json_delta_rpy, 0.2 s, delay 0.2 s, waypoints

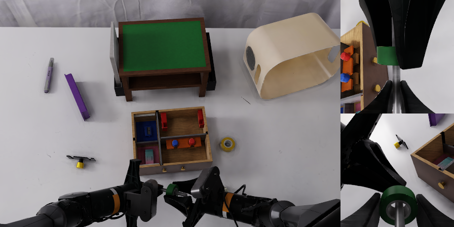R 223 2 94, 29 88 -37, 83 -43 -37, 37. L 232 45 83, 37 -69 -63, -84 4 -54, 7. Camera -9 8 972, 45 1 -89, 2 -100 0

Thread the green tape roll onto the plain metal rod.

{"right": {"position": {"x": 0.1, "y": -0.3, "z": -0.2}, "rotation": {"roll": -0.6, "pitch": -0.5, "yaw": 0.4}, "grip": 0.50}, "left": {"position": {"x": -0.2, "y": 0.1, "z": -0.6}, "rotation": {"roll": -0.1, "pitch": -0.2, "yaw": 0.2}, "grip": 0.00}}
